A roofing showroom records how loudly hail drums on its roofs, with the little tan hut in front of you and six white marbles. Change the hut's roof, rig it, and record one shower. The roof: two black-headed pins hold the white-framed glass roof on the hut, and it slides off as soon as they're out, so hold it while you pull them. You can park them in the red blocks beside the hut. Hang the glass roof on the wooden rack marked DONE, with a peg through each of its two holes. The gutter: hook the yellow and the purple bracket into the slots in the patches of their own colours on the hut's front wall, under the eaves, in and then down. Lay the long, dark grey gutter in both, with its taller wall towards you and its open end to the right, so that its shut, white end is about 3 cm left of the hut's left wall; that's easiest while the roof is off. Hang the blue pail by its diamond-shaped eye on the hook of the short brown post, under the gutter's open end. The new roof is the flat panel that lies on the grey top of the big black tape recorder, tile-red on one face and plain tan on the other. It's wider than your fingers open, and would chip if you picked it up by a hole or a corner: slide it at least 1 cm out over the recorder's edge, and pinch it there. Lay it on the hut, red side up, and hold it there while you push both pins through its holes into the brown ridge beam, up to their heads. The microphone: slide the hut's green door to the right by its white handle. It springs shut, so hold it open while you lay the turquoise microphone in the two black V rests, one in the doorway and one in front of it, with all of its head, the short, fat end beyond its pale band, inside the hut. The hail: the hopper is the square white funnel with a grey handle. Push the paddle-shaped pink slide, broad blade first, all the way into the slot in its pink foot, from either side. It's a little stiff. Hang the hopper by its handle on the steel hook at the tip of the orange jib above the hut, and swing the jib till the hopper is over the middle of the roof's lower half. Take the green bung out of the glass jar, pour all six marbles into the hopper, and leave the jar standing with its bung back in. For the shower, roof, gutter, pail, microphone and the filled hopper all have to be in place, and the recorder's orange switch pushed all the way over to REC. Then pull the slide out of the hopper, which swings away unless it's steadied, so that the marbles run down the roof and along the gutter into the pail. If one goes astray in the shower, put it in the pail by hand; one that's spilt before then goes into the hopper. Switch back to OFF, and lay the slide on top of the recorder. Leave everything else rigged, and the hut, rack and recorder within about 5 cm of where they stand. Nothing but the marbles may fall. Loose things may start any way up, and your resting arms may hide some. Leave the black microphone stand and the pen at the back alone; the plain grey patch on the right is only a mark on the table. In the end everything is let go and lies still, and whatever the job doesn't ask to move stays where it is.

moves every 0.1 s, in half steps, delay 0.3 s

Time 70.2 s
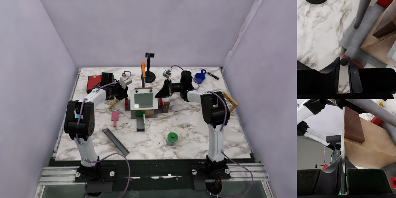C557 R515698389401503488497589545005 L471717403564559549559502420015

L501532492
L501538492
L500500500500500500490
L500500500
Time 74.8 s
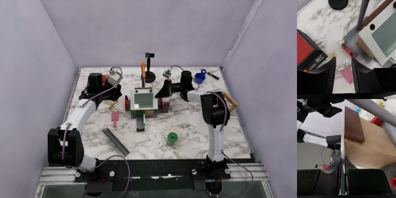C557 R515698389401503488497589545005 L464691389551550570580504440033

L537448475517432480500
L539452484517432480500
L540454491520432480500
L544454496520432477500
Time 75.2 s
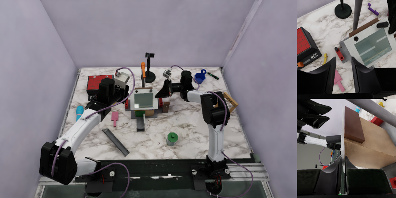C557 R515698389401503488497589545005 L475682382536542583591504459033

L547454499521434476500
L549456502521434476500
L550458499523436477500
L544472498521436481500
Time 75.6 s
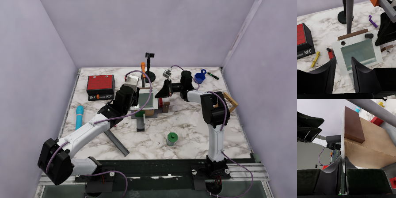C557 R515698389401503488497589545005 L487680378519535592598501480033

L540486497516438485500
L534496502516440488500
L532500503515442490500
L526500514516446488500
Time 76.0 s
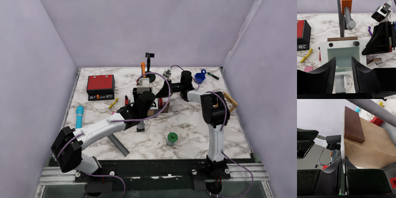C557 R515698389401503488497589545005 L500678377499527596600495502033

L519498518515452490500
L507494520515460492500
L494490511512470495500
L484494509508478501500
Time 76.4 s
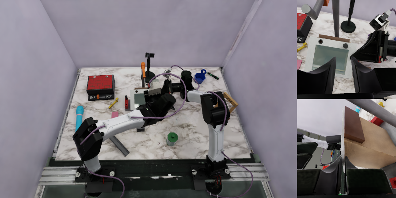C557 R515698389401503488497589545005 L510680379480523595596487523033

L480496510505482503500
L482498513504484504500
L485500516502486506500
L482502516504486507500
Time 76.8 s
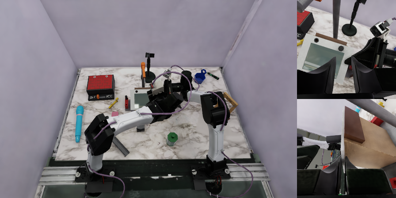C557 R515698389401503488497589545005 L513681382471520593593482533033

L478500517502486509500
L479498519504486507500
L481494517502486506500
L480490510504488504500
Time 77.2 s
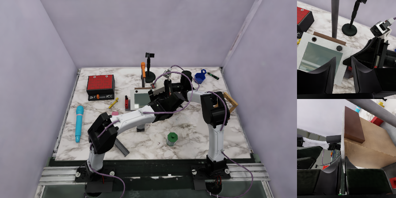C557 R515698389401503488497589545005 L514683384469520593592482535033

L481488506504490504500
L480488502504490507500
L480488502504490507500
L480488502504490507500
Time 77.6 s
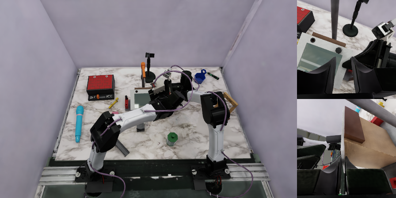C557 R515698389401503488497589545005 L514684386467521592591482537033

L480488502502490506500
L480488502502490506500
L483490502502492506500
L484492500502494506500
L486494499502494506500
L486496499502494506500
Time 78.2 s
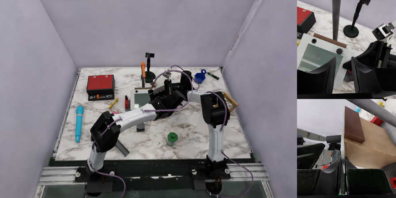C557 R515698389401503488497589545005 L513684386465520592591482538033

L487496501501494504500
L487496501501494504500
L487496501501494504500
L487496501501496504500
L487496501500494506500
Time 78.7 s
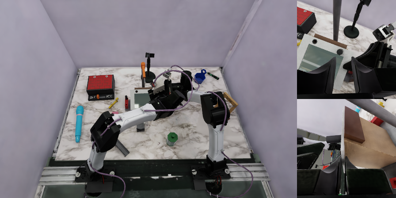C557 R515698389401503488497589545005 L513683386465519592591482538033

L487496501500494506500
L487496501501496507500
L487496501502496506500
L487496501501496504500
L486498499501494504500
L485498498501494507500
L485498498501494507500
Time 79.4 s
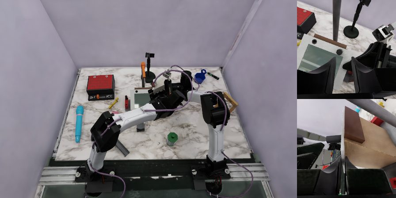C557 R515698389401503488497589545005 L513683386465519592590481538033

L485498498501494507500
L485498498500496506500
L481508512500496506500
L476516521500496506500
L474520528500496506500
L479520521498496507500
L489516518
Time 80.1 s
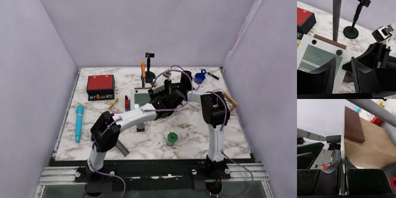C557 R515698389401503488497589545005 L513683387465519592590481539033

L495518515
L495524515497502505500
L490526516497500505500
L490528516495502507500
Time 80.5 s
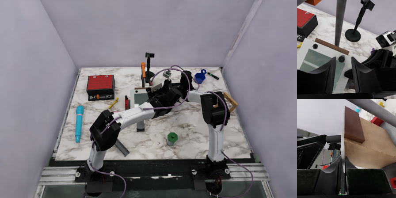C557 R515698389401503488497589545005 L510684390462517591589481541033

L492526515495502507500
L494524511495502507500
L495522507494502505500
L498520504494502505500
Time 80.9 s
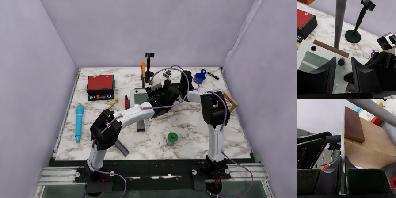C557 R515698389401503488497590545005 L509685393462517591589480541033

L499520501494502505500
L497518500494502505500
L496516501496502504500
L496514501496502504500
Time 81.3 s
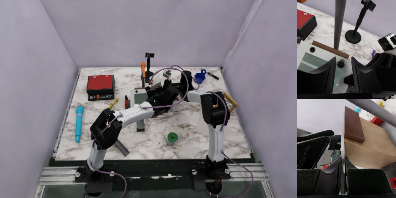C557 R515698389401503488497590545005 L509686394462517591589481541033

L496514501497500505500
L494514500495500507500
L494514500495500507500
L494516500495500507500
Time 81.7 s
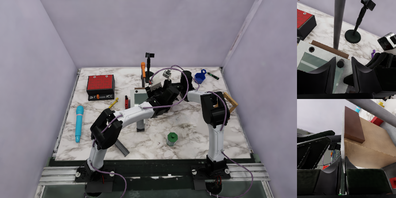C557 R515698389401503488497590545005 L509687394462517591589480541033

L494516500495500507500
L494516500495500507500
L494516500495500507500
L494514500495500507500
L496514498494500505500
L496510498
L496508498
L496506498
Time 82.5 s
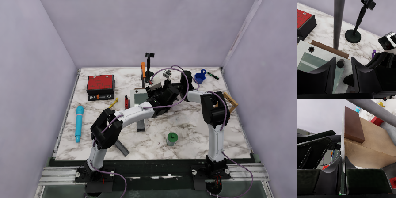C557 R515698389401503488497590545005 L509687394462517591589481541033

L496504498
L497504500
L497504500
L497504500
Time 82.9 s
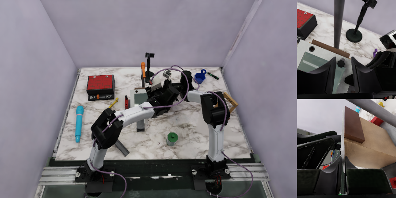C557 R515698389401503488497590545005 L508688394462517591590483541033

L497504500
L497502500
hold
hold
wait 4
